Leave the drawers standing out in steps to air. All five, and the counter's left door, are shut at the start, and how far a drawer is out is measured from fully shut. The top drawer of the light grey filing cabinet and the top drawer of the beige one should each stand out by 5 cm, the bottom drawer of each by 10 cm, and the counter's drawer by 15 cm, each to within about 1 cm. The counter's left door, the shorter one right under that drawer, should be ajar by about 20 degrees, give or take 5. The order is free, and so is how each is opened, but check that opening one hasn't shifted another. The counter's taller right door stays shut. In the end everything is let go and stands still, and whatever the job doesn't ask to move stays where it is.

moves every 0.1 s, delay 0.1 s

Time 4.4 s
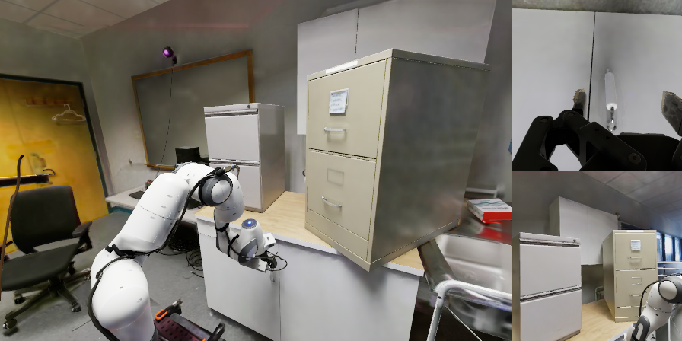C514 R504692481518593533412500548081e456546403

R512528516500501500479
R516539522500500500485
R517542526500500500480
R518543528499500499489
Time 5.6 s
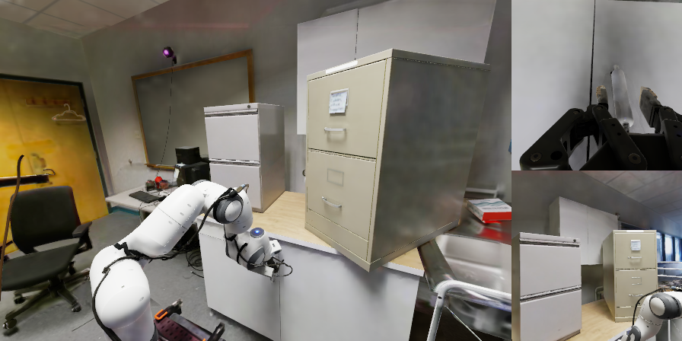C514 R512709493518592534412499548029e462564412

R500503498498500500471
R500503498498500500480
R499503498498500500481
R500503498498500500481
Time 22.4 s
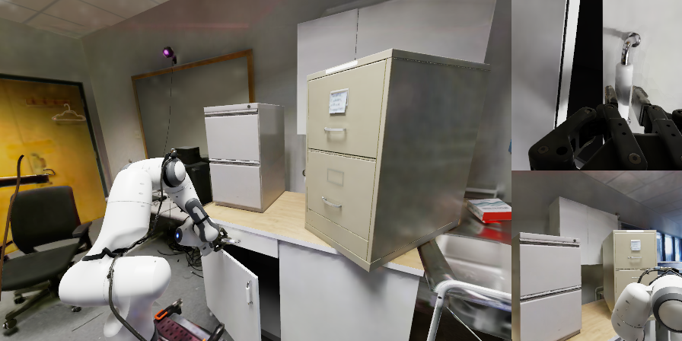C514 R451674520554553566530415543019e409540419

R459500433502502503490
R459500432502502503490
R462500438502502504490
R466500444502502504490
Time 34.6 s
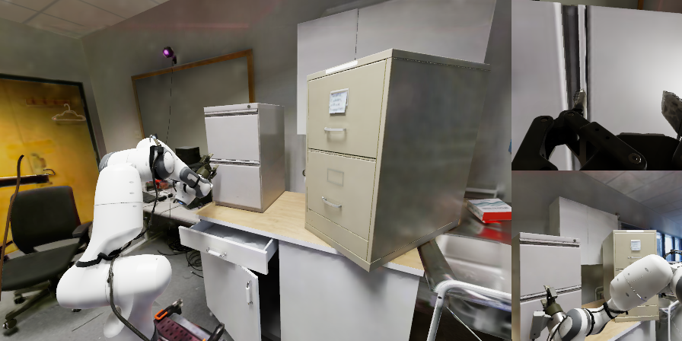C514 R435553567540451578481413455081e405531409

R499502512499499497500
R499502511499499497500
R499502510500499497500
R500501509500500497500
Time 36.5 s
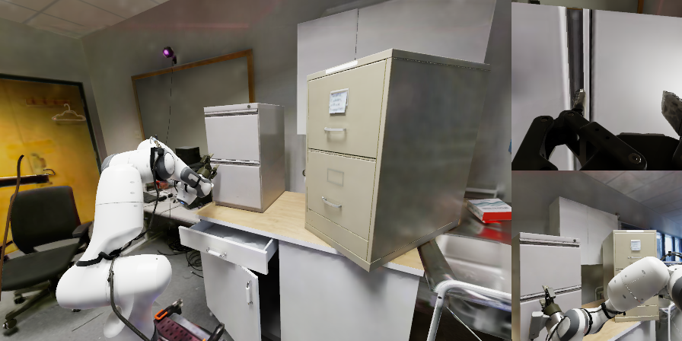C514 R435554570538450578479413455081e404532411

R499500503
R499500502
hold
hold
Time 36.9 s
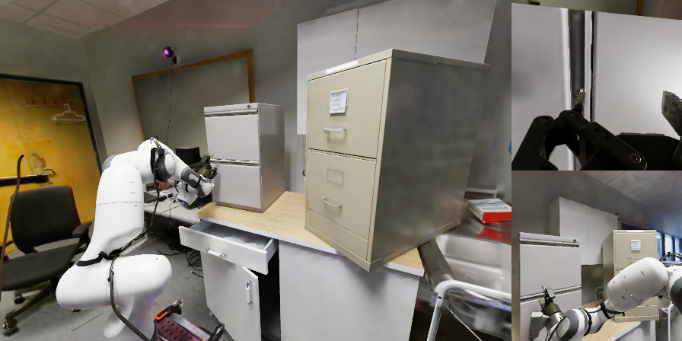C514 R434554570537450578479413455081e404533412

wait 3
R502498503500501500500
R503497506
R504497509
R506498510
R506500510
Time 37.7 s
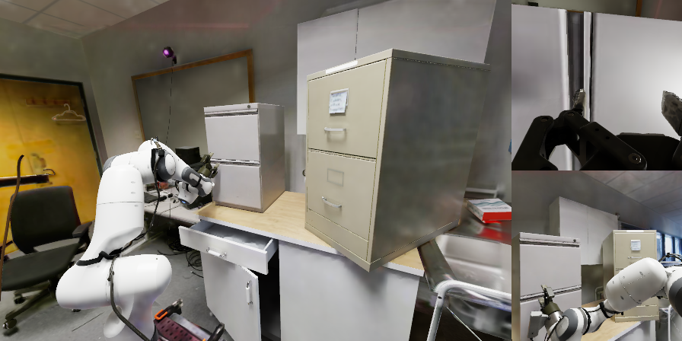C514 R435553572537450578478414454081e404534413

R506501509
R506501508e494506507
R507501507e493506506
R506501506
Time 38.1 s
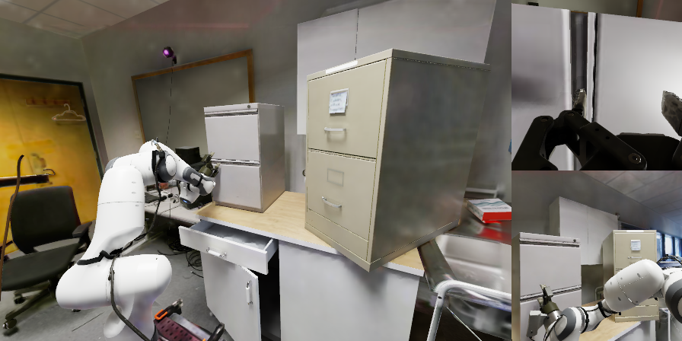C514 R436552574536449578477414455081e404535414

R505501506
R505502505500502502500
R506502505500502503500
R506502505500502503500
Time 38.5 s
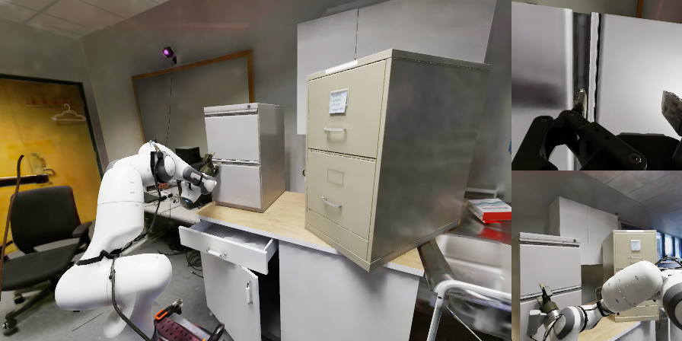C514 R436552576535449578477414455081e402537416

R507501505500502503500
R508500504500502503500
R508500504500503503500e493505504
R509500504500503503500e492505504
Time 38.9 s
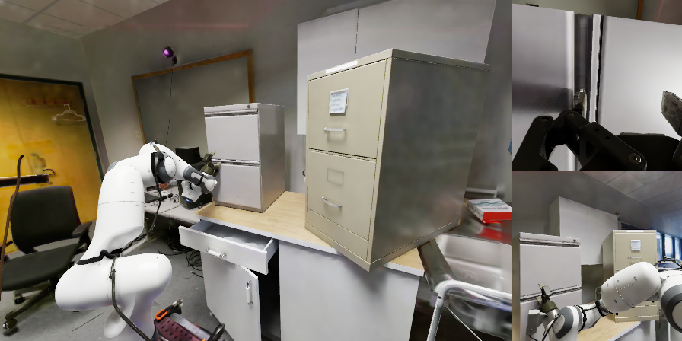C514 R436552577535449579477414455081e402537417

R507500504500502503500
R504501503500502503500
R505502501500502503500
R505498500500502503500
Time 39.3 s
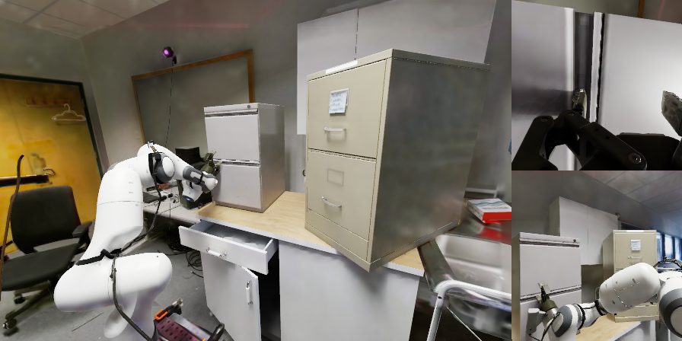C514 R437551579535449579476414455081e401538417

R505495499500502503500
R505492498500502503500
R505491497500502503500
R504489496501502503500
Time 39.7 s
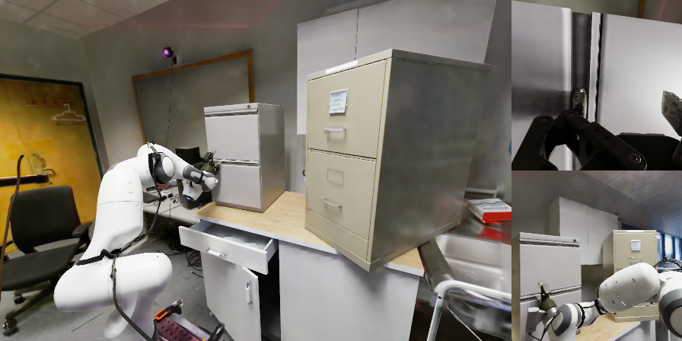C514 R437550579535450579477414456081e400539417

R504486495501502503500e493496495
R503486494501502503500e493495494
R502485492501502503500
R500485489503502502500
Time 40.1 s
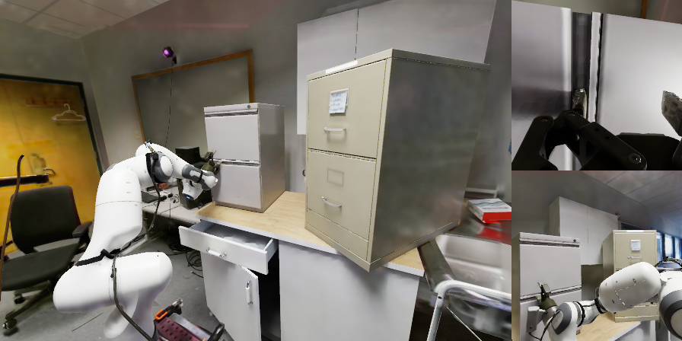C514 R437550579535451580477413457082e400538417

R498485485503502502500
R496485480503502502500
R493485474503502502500
R489485467503502503500
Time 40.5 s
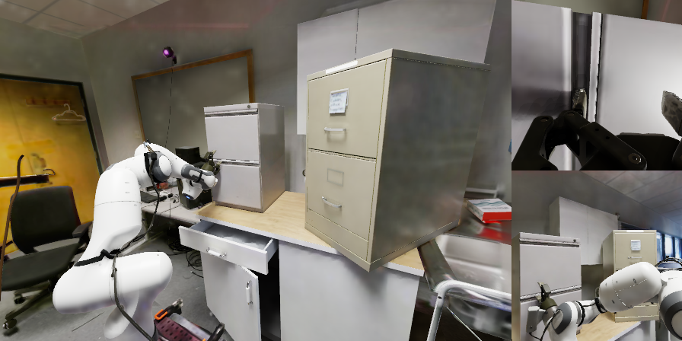C514 R437550579535452580477412457082e399538416

R486485461503502503500e492474469
R483485455504502502500e492471464
R481485451504502502500
R481485450504502503500
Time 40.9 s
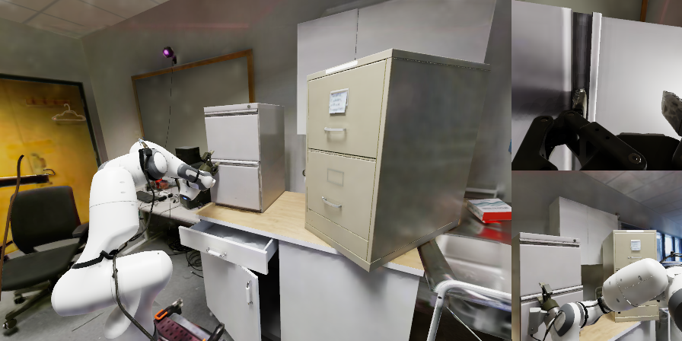C514 R434550574535452580477412458082e397534412

R481485451504502503500
R483485454503503503500
R484485456503503502500
R486485461503503501500
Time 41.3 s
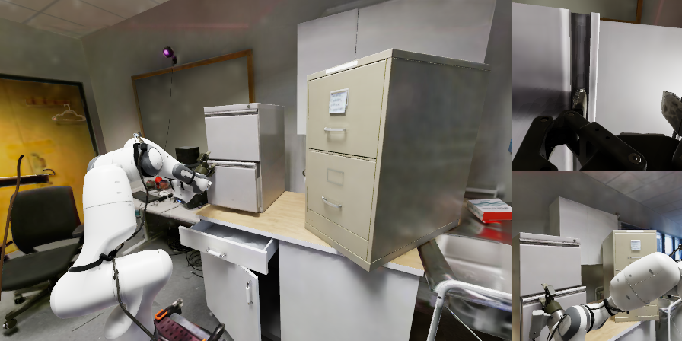C514 R430550565536452580479412457082e396529406

R488484464503503501500
R490485469502503500500
R492487473502503500500
R494488476503503500500
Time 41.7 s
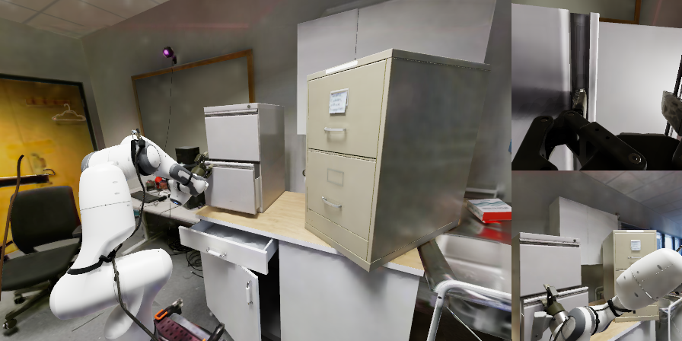C514 R428550561536452580479412457082e396527402

R495489479503503500500
R496489481503503500500
R497489482502503500500
R497489482502503500500
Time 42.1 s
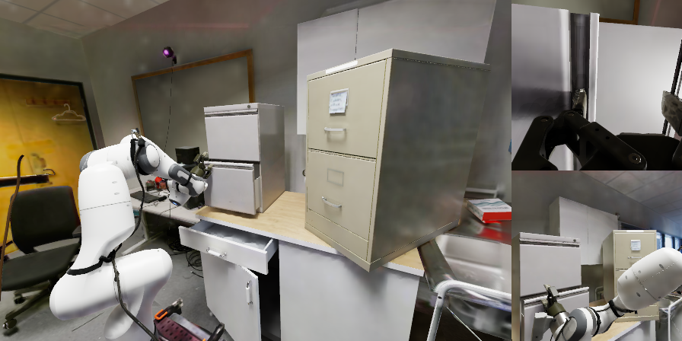C514 R428550560536452580479413456082e397526401

R497489482502503500500
R497489482502503500500
R497489482502503500500
R497489482502503500500
R498489484502503501500
R500489487502503501500
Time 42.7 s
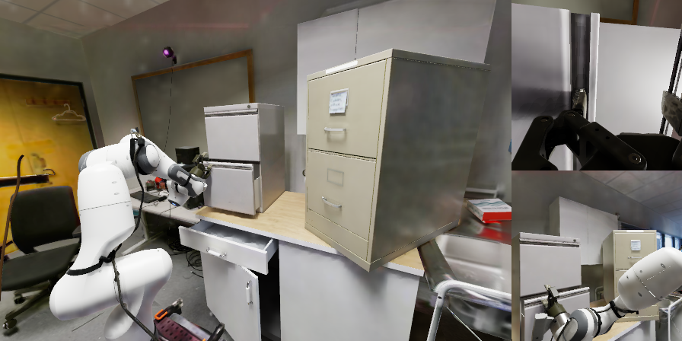C514 R427550558536451579478413456082e397526400

R502489491
R503489495
R504489497
R505489498
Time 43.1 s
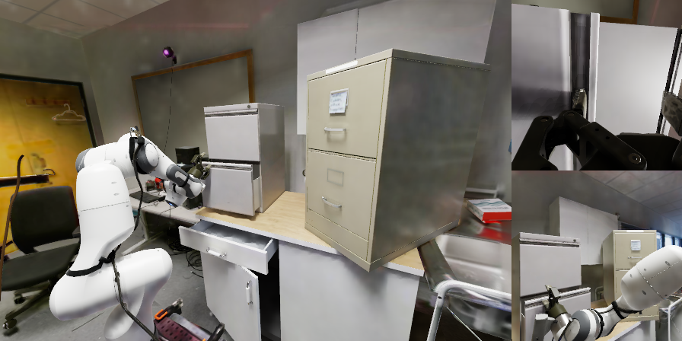C514 R426550556537452579479412457082e397524398

R505489498
R505489498
R505489498
R505489498
R505489498
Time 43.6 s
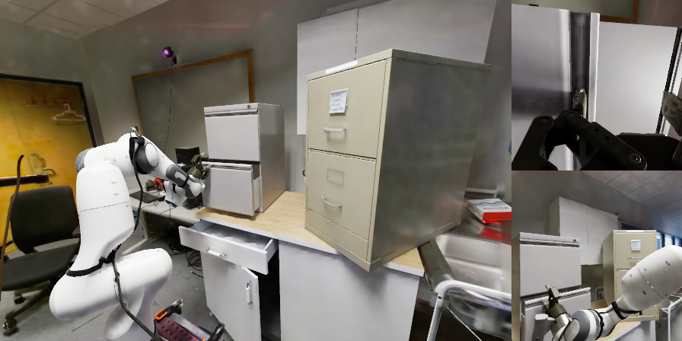C514 R426550556538452579479412457082e397524398

R505489498
R505489499
R505496499
R505503500
R505508500
R505512501
R506514502
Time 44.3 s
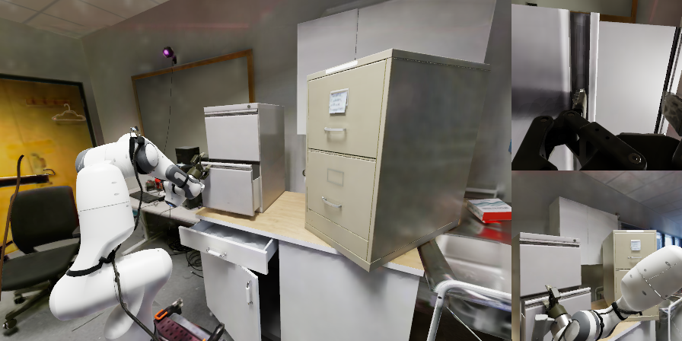C514 R425550555538451578478413456082e397524398

R506515503
R507515503
R507515504
R507515504
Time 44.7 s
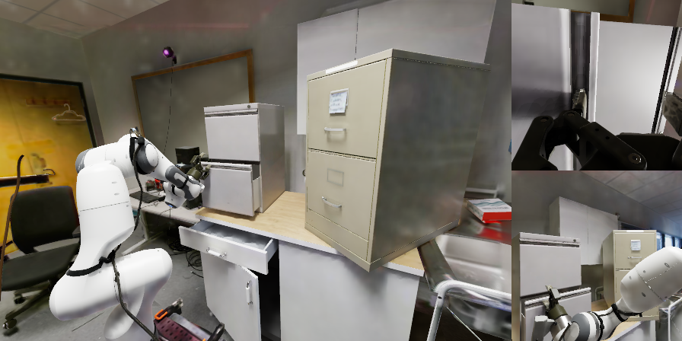C514 R425550555538449577477414455082e397525399

R507515504
R507515504
R507514504
R506514504
R504514505
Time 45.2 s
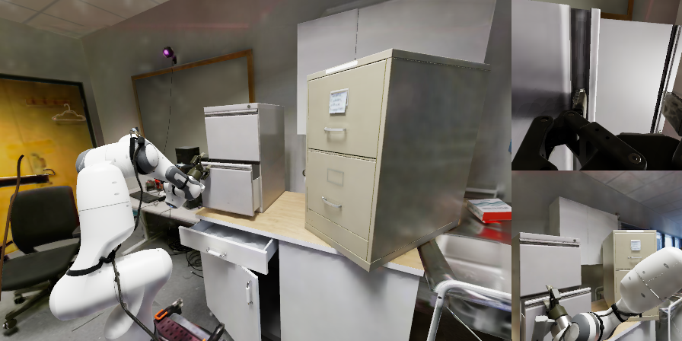C514 R426550554538449577477414454082e397525399

R504514505
R504514505
R504514505
R503514505
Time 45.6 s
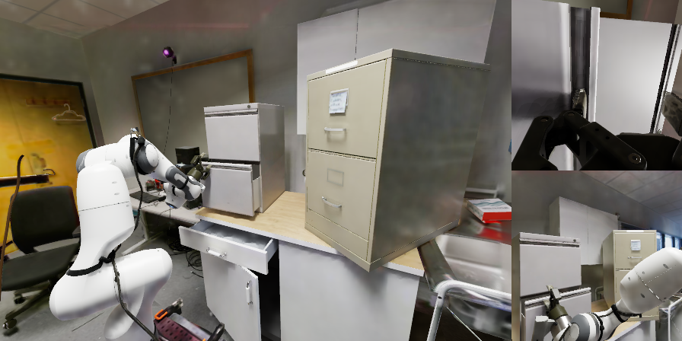C514 R427550554539448576477414454082e397525399

R500514506497498501500
R495513506497498500500
R493512506497498500500
R493512506497498500500
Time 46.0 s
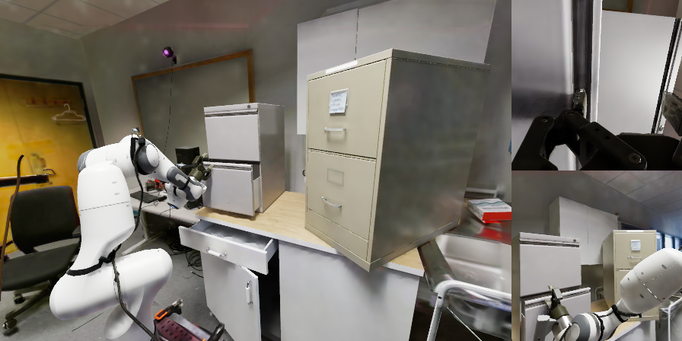C514 R429551554540448576477414453081e397525400

R493512506497498500500
R493512506497498500500
R493512506497498500500
R492514503497498500500
R490515500497498500500
R486520491497498500500
R481525483497498500500
R479526468497498500500
R480526455496498500500
R498501453497498501500
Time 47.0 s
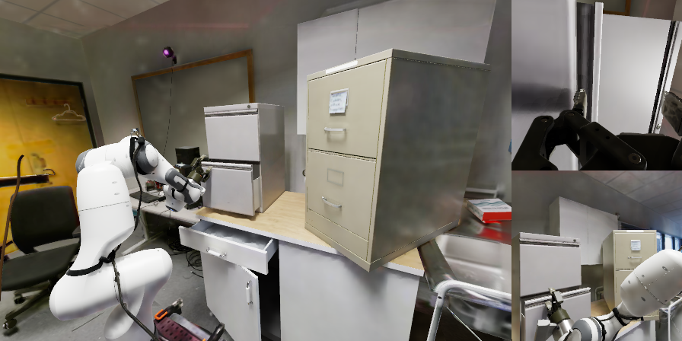C514 R426555551539448576476415453081e397525399

R516467452
R531436457
R539421459501498499500
R542419461
